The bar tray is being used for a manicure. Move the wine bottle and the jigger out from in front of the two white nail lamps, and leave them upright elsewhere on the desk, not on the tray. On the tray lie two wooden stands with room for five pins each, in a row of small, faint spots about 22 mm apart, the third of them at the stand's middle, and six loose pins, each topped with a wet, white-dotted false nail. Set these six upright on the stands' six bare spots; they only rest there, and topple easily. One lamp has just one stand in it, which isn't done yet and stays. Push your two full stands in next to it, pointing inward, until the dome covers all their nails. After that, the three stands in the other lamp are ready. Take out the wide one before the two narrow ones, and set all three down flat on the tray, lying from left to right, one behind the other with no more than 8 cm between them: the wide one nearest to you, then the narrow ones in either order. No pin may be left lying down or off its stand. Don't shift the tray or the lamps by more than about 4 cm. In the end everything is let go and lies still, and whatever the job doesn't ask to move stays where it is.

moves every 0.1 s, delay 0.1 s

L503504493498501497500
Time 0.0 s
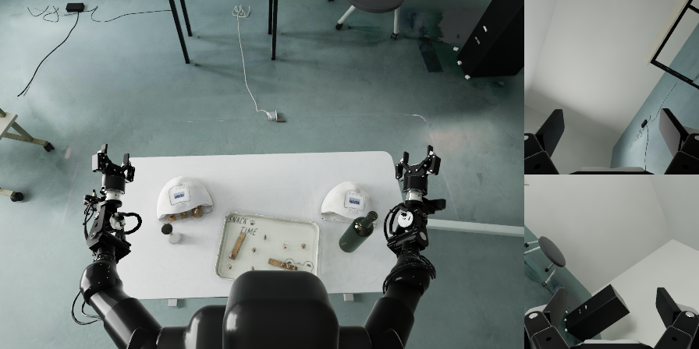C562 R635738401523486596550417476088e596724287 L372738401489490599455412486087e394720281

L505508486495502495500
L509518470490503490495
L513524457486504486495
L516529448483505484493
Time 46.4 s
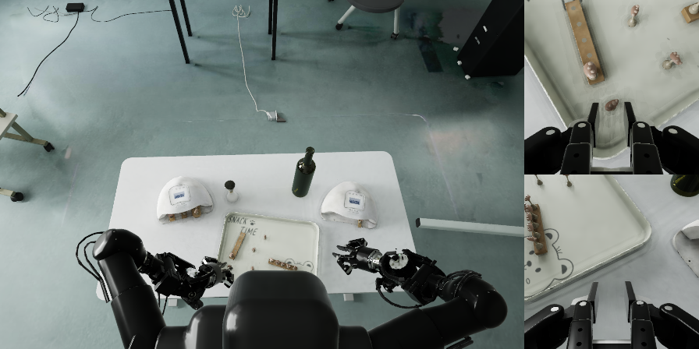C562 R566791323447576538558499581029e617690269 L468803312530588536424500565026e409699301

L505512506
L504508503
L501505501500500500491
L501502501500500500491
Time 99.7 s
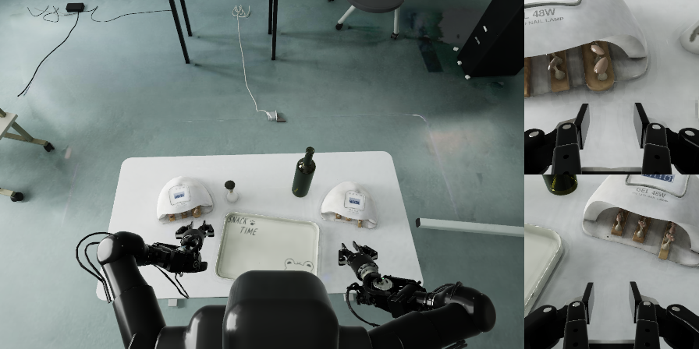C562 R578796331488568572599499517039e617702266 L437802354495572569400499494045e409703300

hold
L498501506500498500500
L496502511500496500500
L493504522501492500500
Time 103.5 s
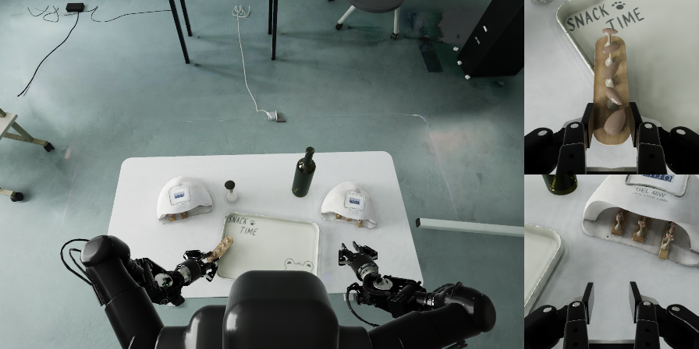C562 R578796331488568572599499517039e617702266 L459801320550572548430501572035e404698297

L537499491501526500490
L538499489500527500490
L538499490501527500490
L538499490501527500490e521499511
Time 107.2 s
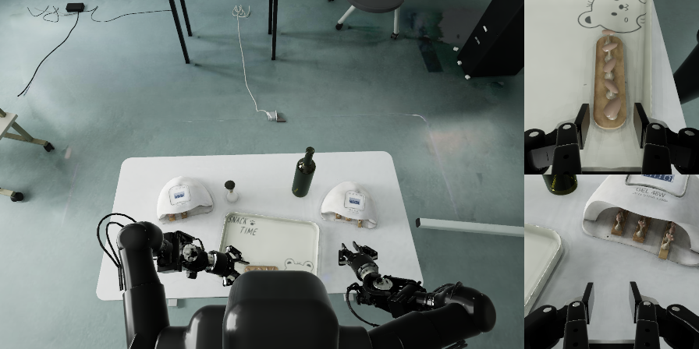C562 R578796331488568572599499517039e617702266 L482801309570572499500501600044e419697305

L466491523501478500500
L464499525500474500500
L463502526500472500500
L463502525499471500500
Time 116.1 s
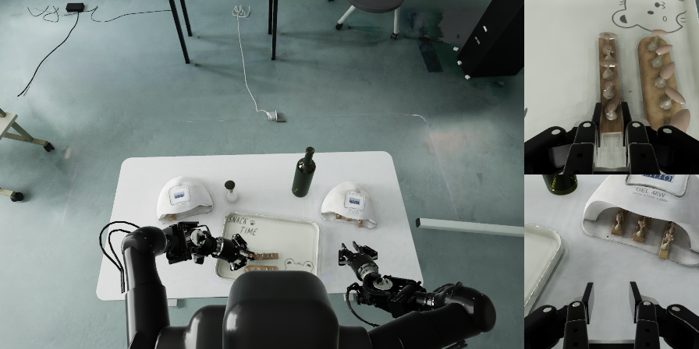C562 R578796330488568572599499517039e617702266 L490808322570571499502500600019e421707305

L500502501500500500512
L500501500500500500509
hold
hold
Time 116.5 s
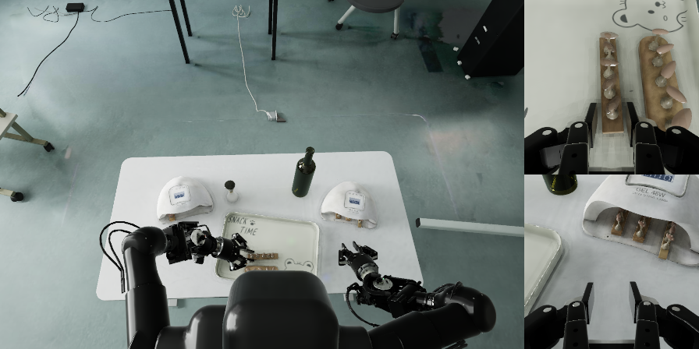C562 R578796330488568572599499517039e617702266 L490808322570571499502500600030e421707305

hold
hold
L494495501
L488489501
L475479503500498500500
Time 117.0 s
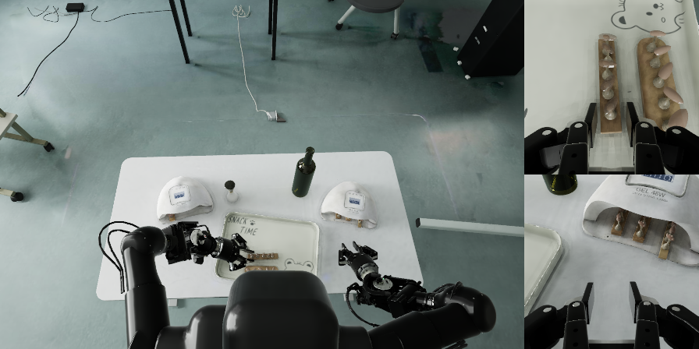C562 R578796330488568572599499517039e617702266 L489806322570571499502500600030e420705305

L466473503500496501500
L460482510500487501500
L459492516499478501500
L456500516498473501500
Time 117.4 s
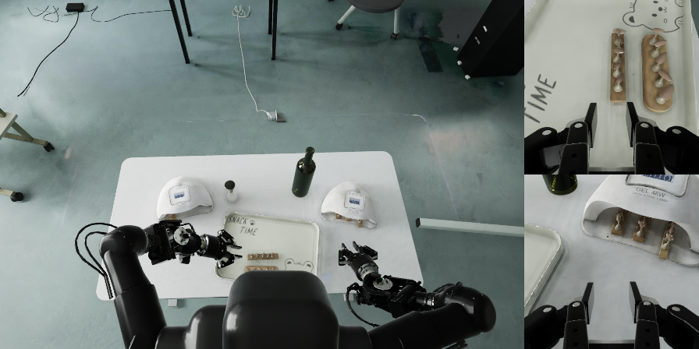C562 R578796330488568572599499517039e617702266 L475799326569572510486500599030e409697301

L455502515499472501500
L454503514499471501500
L455503514498471501500
L455504514498471501500
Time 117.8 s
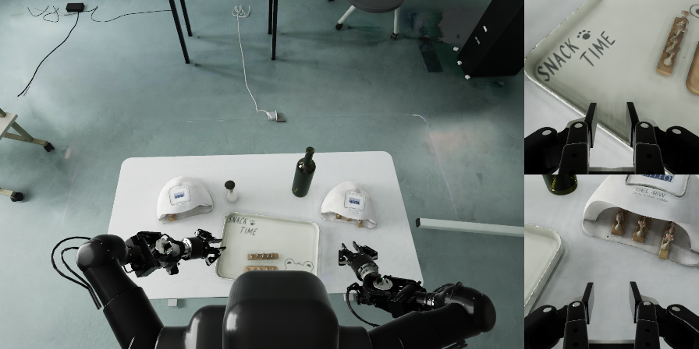C562 R578796330488568572599499517039e617702266 L458799333559573536447501585030e399696294

L455503515499471501500e479503480
L456503514499471501500e482504481
L454504513498471501500
L456504512498471501500
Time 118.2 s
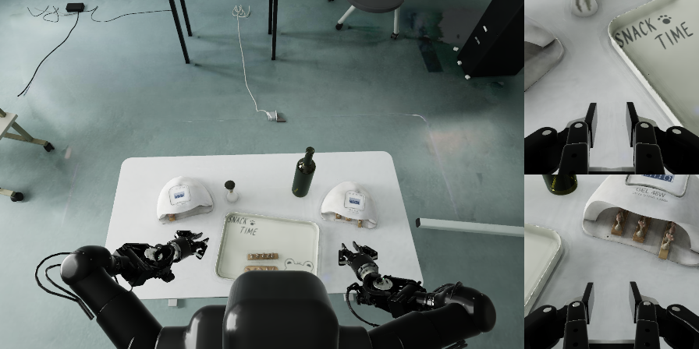C562 R578796330488568572599499517039e617702266 L440800340538574556417501556030e393697288

L457503513499471501500
L458503513499472500500
L458503513499473500500
L462502512499476501500
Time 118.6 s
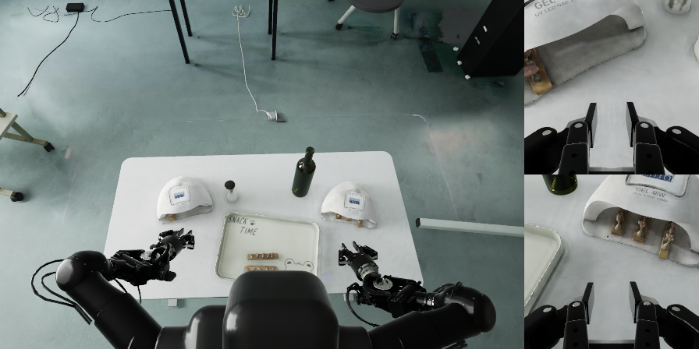C562 R578796330488568572599499517039e617702266 L425801346515575565402501522030e391698286

L468502510499479501500
L480502507500486501500
L489502504500492500500
L495502501500496500500
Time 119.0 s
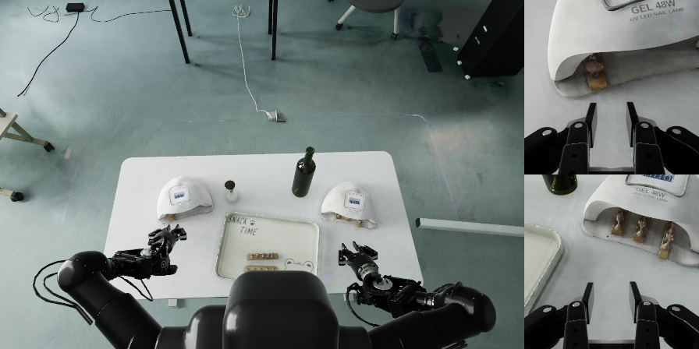C562 R578796330488568572599499517039e617702266 L413802350497575566400500496030e391699286

L498501501
hold
hold
hold
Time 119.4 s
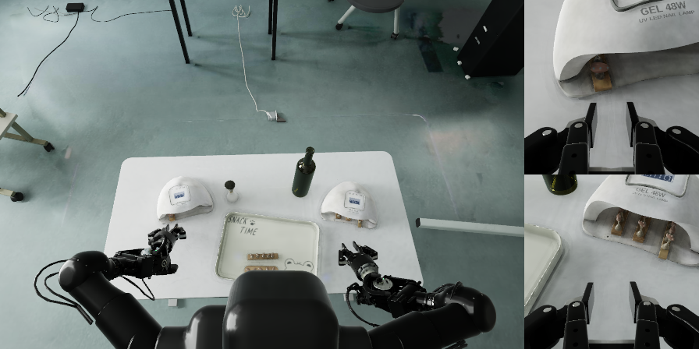C562 R578796330488568572599499517039e617702266 L412802351495575566400500494030e392700286

L498501504499498500500
L496502508499496500500
L494504518500492500500
L493507525500488500500
L495510524500490500500
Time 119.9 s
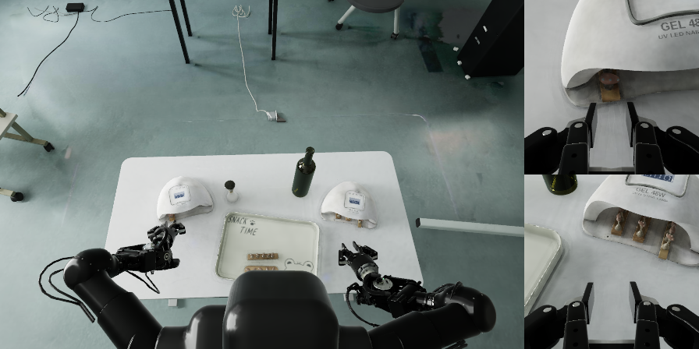C562 R578796330488568572599499517039e617702266 L410803356489575565401500484030e394702288

L497512520500493500500
L498511513500495500500
L501508508
L501504503500499500493
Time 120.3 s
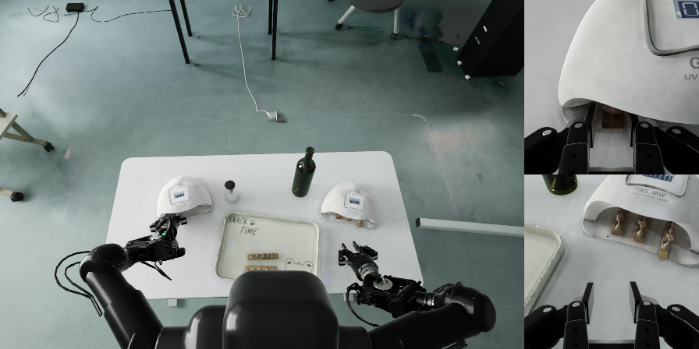C562 R578796330488568572599499517039e617702266 L408807363482575564403499474030e399707292

L500501501500499500493
L500500500500500500481e497504496
L500501500500500500485e496505495
L497502498500499500488
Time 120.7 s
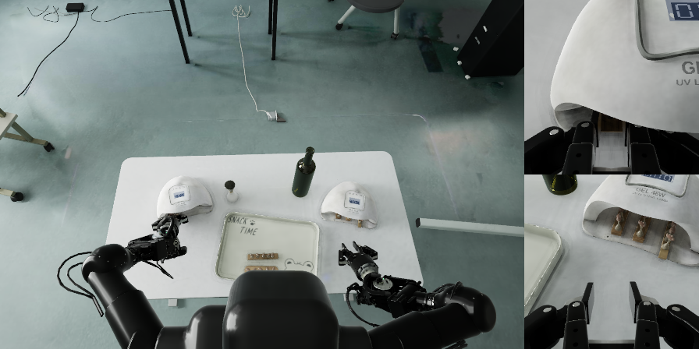C562 R578796330488568572599499517039e617702266 L409807364483575564403500474022e399709292

L496501499499499500489
L498501499499500500489
L499501499
hold
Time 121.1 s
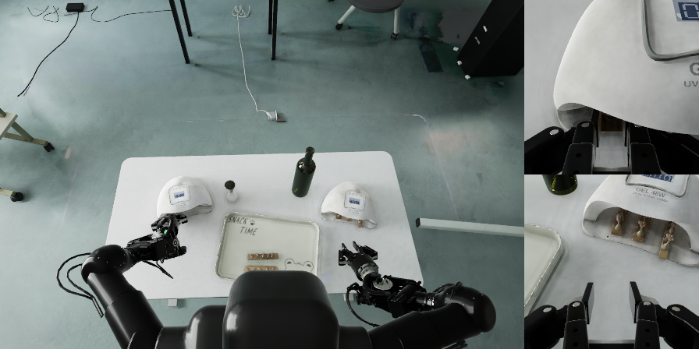C562 R578796330488568572599499517039e617702266 L408807364482575564404500473022e399709291

hold
hold
hold
L501497497
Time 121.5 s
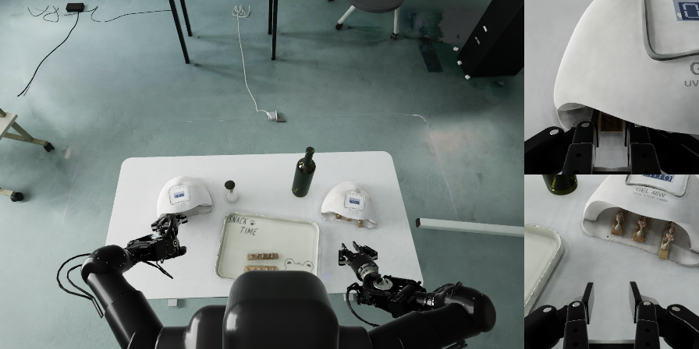C562 R578796330488568572599499517039e617702266 L408807364482575564404500473022e398709291

L502494494
L507494482
L511495473
L512497462501504499490
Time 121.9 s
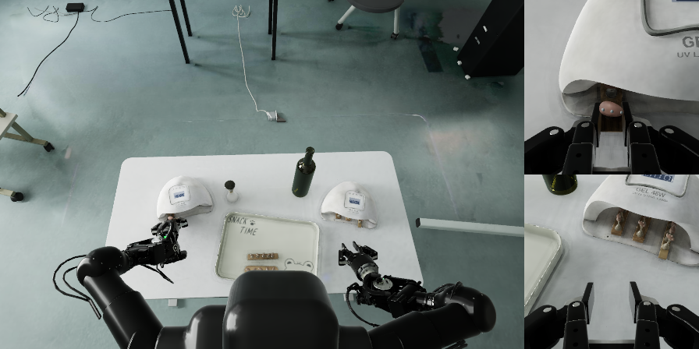C562 R578796330488568572599499517039e617702266 L410806356482576563404499473022e396707289

L509498456501507499490
L505496451500508500490
L506493451500508500490
L509489455501510499490
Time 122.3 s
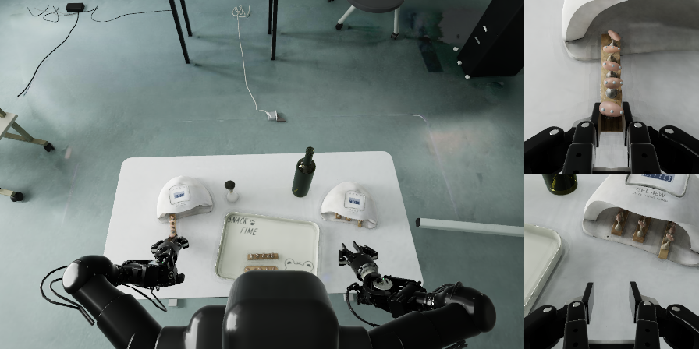C562 R578796330488568572599499517039e617702266 L414806339489575565401499484022e391704284

L512486458501512499490
L522489474500517500490e497487497
L532492490500521499490e503489506
L543492507502525499490
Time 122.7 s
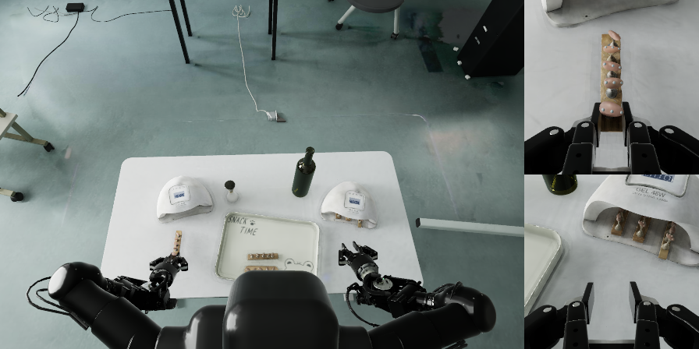C562 R578796330488568572599499517039e617702266 L420803323503576564400499506022e388700280

L546495510502526499490
L547496512502527499490
L546496512501527499490
L547496513501527499490
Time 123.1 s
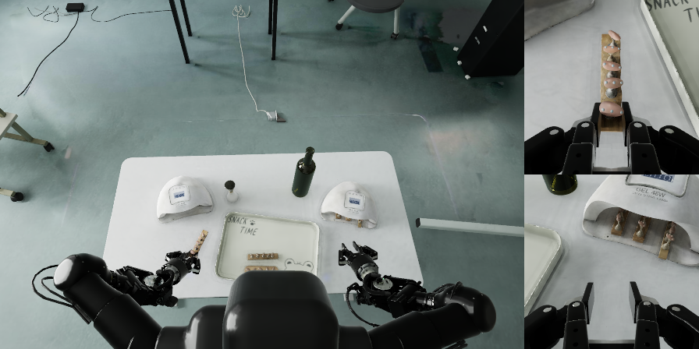C562 R578796330488568572599499517039e617702266 L438802325527576559409500542022e391698285

L547495513502527499490
L547496512502528499490
L547496511502528500490
L547496512502527500490e520502518
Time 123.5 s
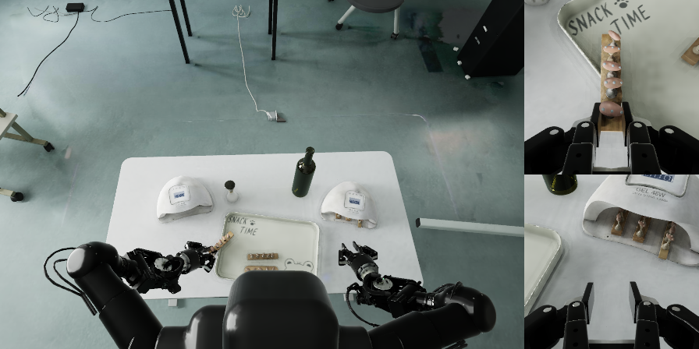C562 R578796330488568572599499517039e617702266 L456802327548576543432501574022e398697292

L549495512502527499490e522504518
L546496511501527499490
L548496510501528499490
L547496510502527499490
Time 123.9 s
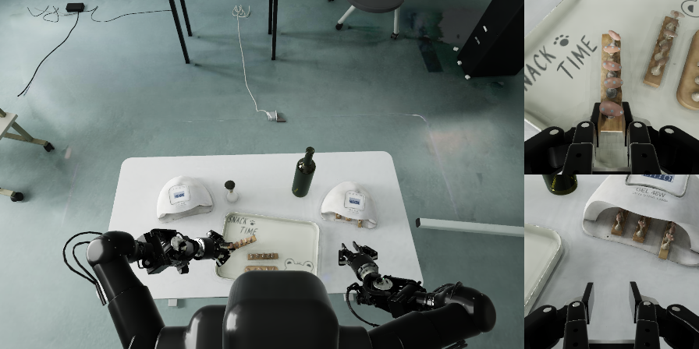C562 R578796330488568572599499517039e617702266 L473802330561576522465501594022e407698299

L545497508502526499490
L538501507501520499490
L531504506501516499490
L519509502501510499490
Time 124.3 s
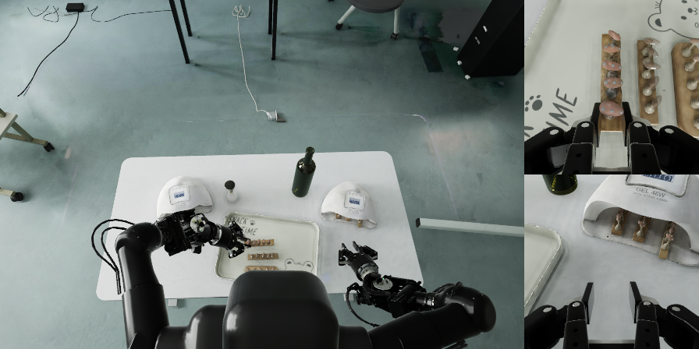C562 R578796330488568572599499517039e617702266 L487802333565576502496501600022e420702305

L511510501501504499490
L505506499
L504500499
L503497500
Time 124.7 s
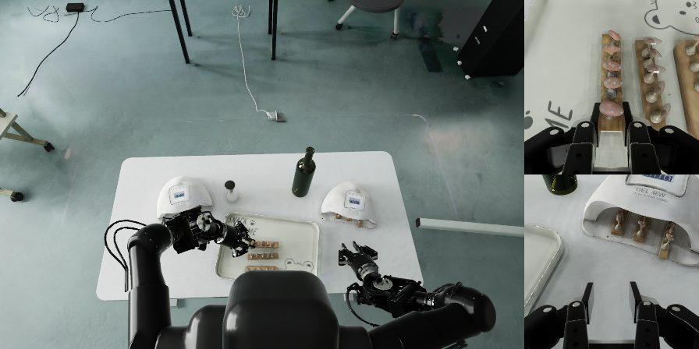C562 R578796330488568572599499517039e617702266 L490806333565576499501500600022e425707306

L503497500
L503497500
L503497500
L503498500
L502499500
hold
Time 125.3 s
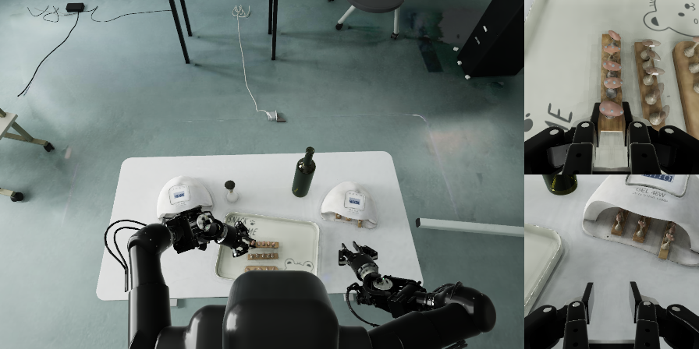C562 R578796330488568572599499517039e617702266 L491805333566575499502500600022e425707306

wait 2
L501503501
L501506501
L500508499
L500508499
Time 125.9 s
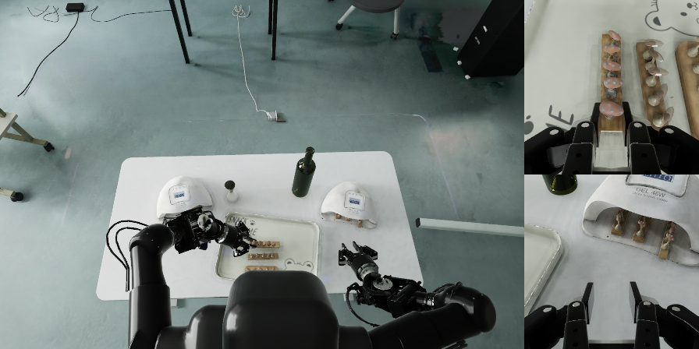C562 R578796330488568572599499517039e617702266 L491806334566575499502500600022e426708306

L500505499
L499503499
L499502499500500500514
L499502499500500501507
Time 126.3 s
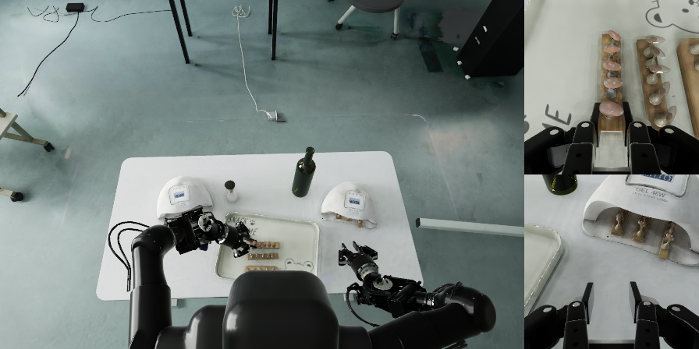C562 R578796330488568572599499517039e617702266 L492808334566575499502500600023e426709306

hold
hold
hold
hold
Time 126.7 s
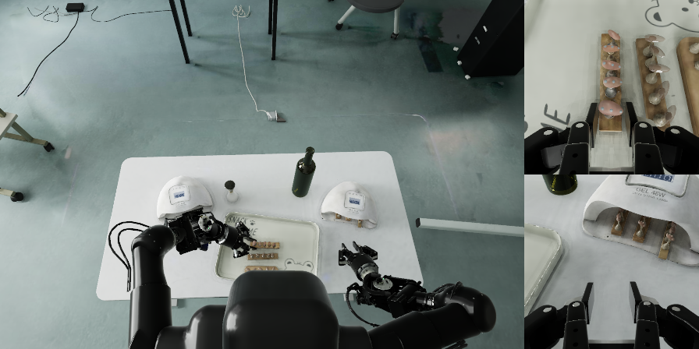C562 R578796330488568572599499517039e617702266 L492808333566575499502500600029e426709306

L495495500
L490489500
L478479502
L471472502500498500500
L460473498501494498500
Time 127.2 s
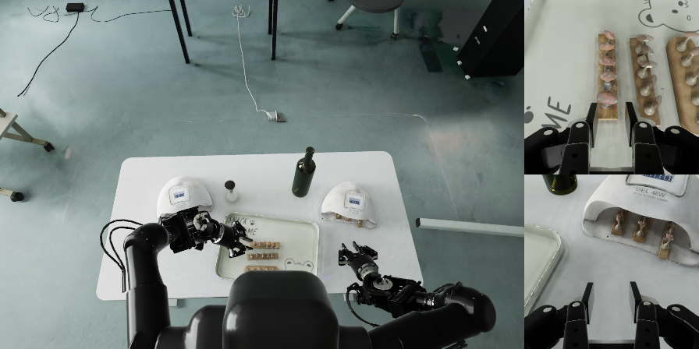C562 R578796330488568572599499517039e617702266 L487803332566575498502500600029e421704305

L452478492501490497500
L444483487500487498500
L444484486501485497500
L451487487501487497500
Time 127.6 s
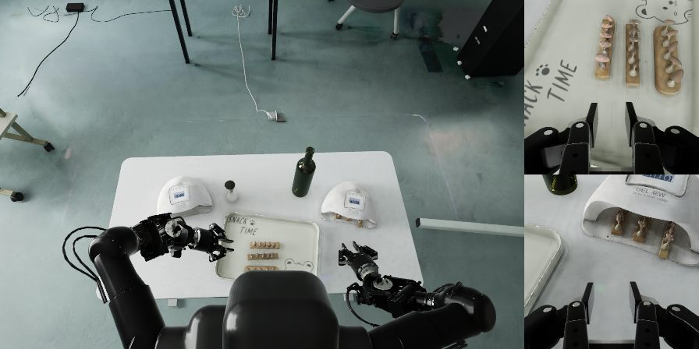C562 R578796330488568572599499517039e617702266 L466794327568573509487499599029e405694298

L458489489500489497500
L471492494500492498500
L480496496500494499500
L491497498
